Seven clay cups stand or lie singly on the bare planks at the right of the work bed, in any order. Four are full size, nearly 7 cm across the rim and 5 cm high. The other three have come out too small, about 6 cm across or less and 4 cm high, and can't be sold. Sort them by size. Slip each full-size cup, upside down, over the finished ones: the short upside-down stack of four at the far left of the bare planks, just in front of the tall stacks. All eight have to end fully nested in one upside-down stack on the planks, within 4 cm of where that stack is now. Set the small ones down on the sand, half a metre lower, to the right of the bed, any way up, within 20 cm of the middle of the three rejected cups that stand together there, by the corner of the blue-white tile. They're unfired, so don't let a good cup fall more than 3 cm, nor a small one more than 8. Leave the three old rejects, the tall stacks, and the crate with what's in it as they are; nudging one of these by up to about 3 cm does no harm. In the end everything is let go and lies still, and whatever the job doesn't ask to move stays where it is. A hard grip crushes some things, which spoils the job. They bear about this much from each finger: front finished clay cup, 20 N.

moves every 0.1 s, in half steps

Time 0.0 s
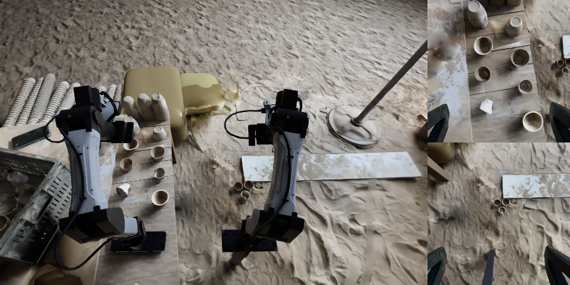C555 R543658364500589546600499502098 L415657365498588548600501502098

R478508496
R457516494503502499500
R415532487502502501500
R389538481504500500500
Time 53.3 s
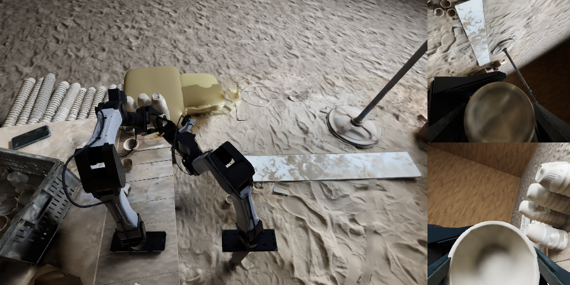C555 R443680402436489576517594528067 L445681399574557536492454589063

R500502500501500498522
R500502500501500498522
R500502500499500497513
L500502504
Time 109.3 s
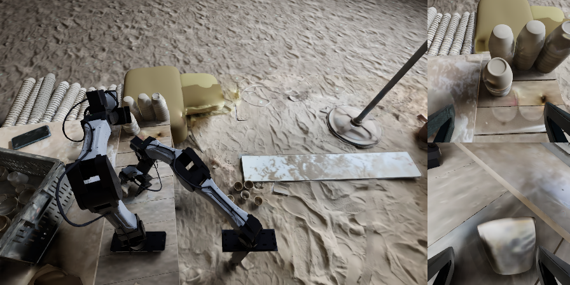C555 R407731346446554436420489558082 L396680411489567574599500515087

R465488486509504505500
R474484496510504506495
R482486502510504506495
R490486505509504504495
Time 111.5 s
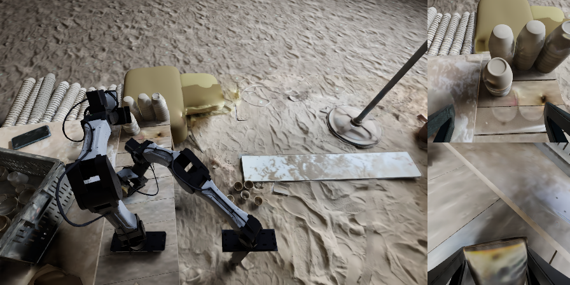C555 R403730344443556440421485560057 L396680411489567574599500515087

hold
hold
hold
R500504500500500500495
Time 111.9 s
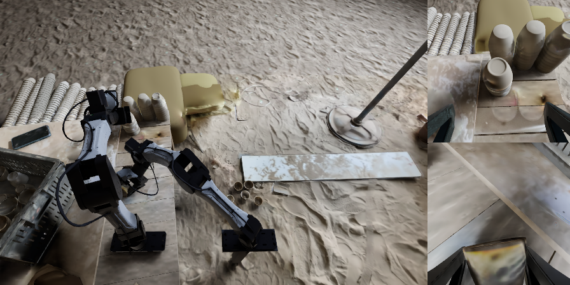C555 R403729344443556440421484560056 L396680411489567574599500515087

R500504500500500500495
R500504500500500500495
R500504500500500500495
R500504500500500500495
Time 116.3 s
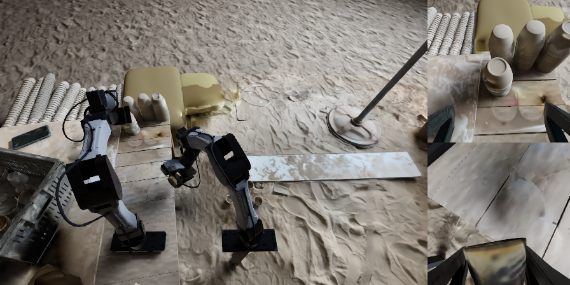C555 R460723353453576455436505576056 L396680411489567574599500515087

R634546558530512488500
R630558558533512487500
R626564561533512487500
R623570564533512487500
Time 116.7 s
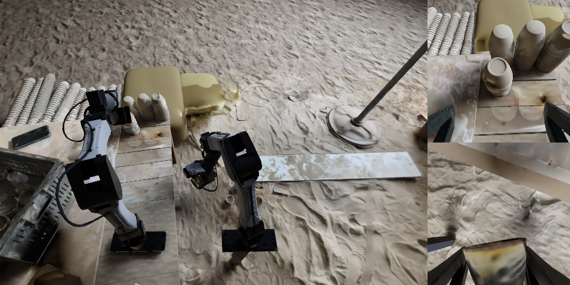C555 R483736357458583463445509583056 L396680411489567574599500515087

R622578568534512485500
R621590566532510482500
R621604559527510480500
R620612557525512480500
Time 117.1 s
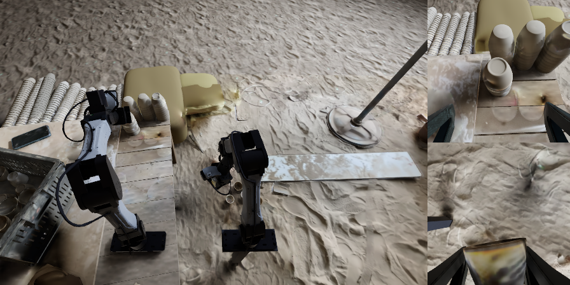C555 R503752363465590474454508589056 L396680411489567574599500515087

R619614559528512478500
R615616557528514477500
R612620560529514475500
R606626558527514474500
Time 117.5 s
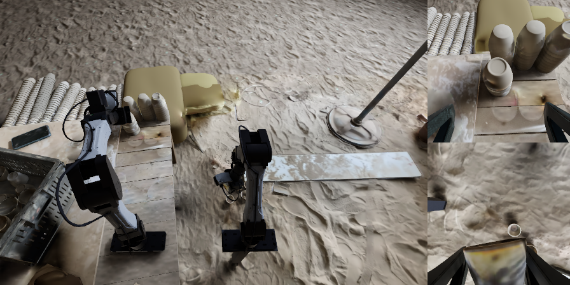C555 R519769366472594480464509593056 L396680411489567574599500515087

R604630559527514474500
R595634560527516474500
R587636563530516473500
R572640558530518473500
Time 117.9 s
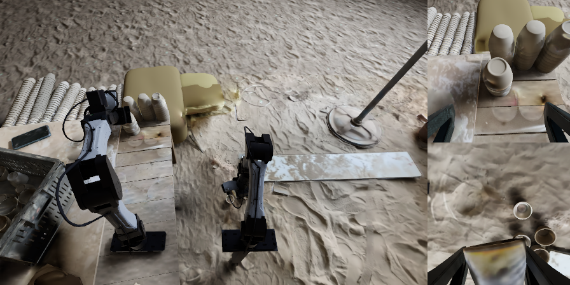C555 R533796367484598487475509596056 L396680411489567574599500515087

R562644550528518472500
R554648544523520473500
R553648542523520474500
R547636539521518478500
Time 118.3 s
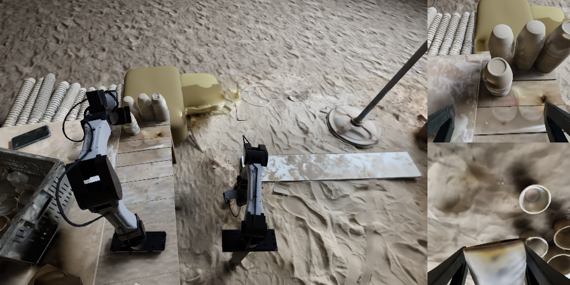C555 R539823367495600492483507598056 L396680411489567574599500515087

R540624535517514483500
R528600534515508489500
R517582534511504494500
R511558532510502495500
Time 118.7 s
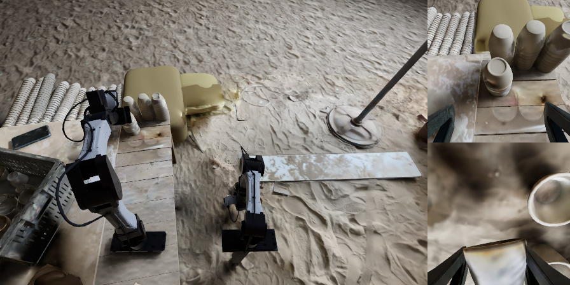C555 R542842368500600496487504599056 L396680411489567574599500515087

R510544530508502497500
R509528521
R508520518
R508508514
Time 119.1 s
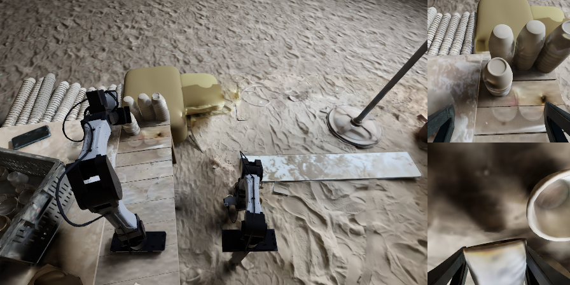C555 R542848369500600498488502599056 L396680411489567574599500515087

R508500514
R508494514
R507494516
R507494516
R507494516
R505494515
R505494515
R504494512
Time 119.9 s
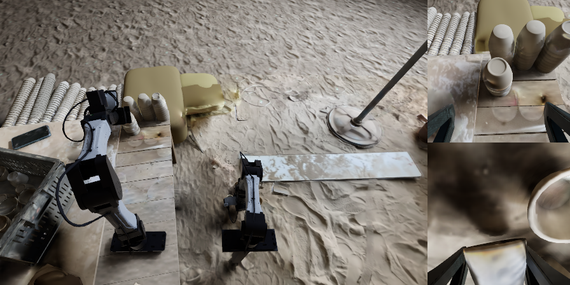C555 R543848369501600498488502599056 L396680411489567574599500515087

R504494512
R504494512
R502496511
R502496511
R502496511
R501496509
R502496507
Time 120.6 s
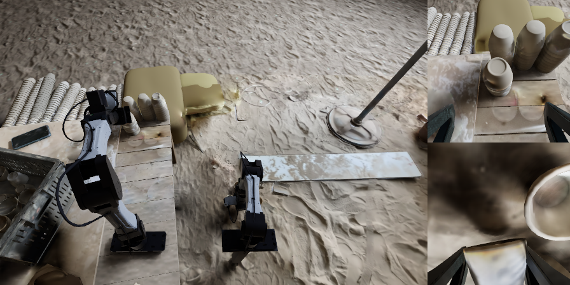C555 R543848370501600498488502599056 L396680411489567574599500515087

R500496506
R500498504
hold
hold
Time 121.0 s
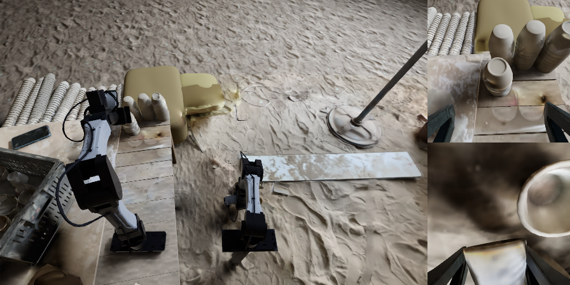C555 R543848371501600499488501599056 L396680411489567574599500515087

hold
R499500497500500500527
R499500497500500500527
R499500497500500500516
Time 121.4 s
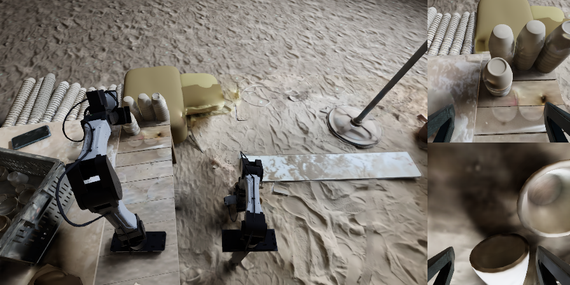C555 R543848371501600499488501599082 L396680411489567574599500515087

hold
hold
hold
R500480500
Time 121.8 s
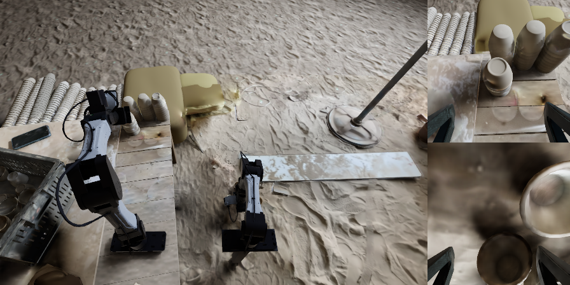C555 R543848371501600499488501599082 L396680411489567574599500515087

R500460504502500501500
R502418511
R503390514
R504364512506500500500
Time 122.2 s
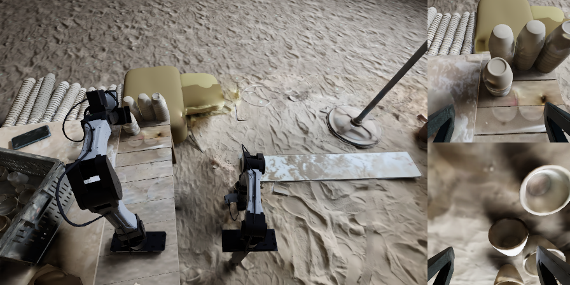C555 R543834369501600497488503599082 L396680411489567574599500515087

R506352507506500500500
R504366500
R505384493
R499420485
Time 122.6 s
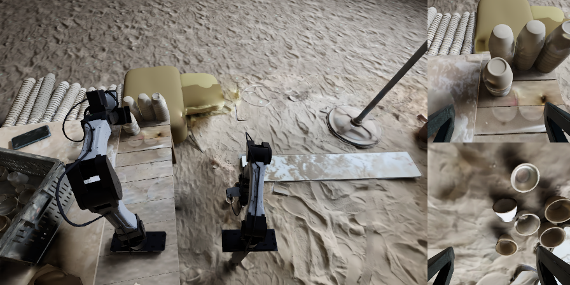C555 R544810369501600499489501599082 L396680411489567574599500515087

R498444482
R497474486
R497492490
hold
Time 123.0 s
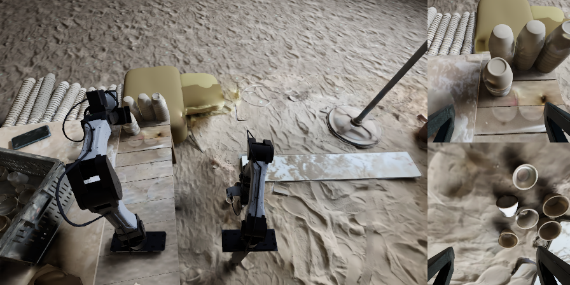C555 R543805367501600499489501599082 L396680411489567574599500515087

hold
hold
hold
hold
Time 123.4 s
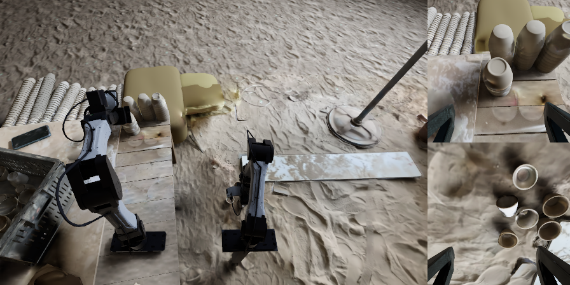C555 R543805367501600499488501599082 L396680411489567574599500515087

hold
hold
hold
hold
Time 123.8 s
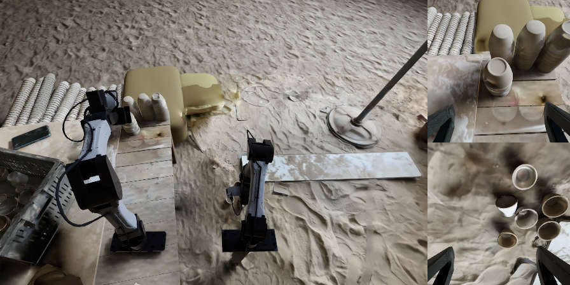C555 R543805367501600499488501599082 L396680411489567574599500515087

hold
R499502497
R499502497
hold
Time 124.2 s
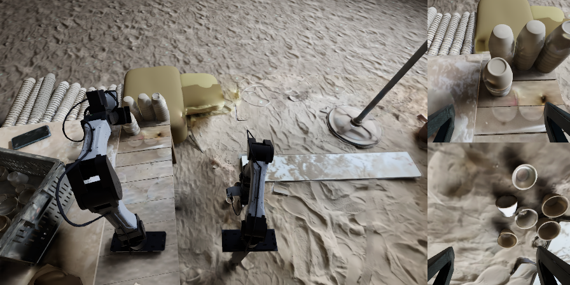C555 R543805367501600499488501599082 L396680411489567574599500515087

done
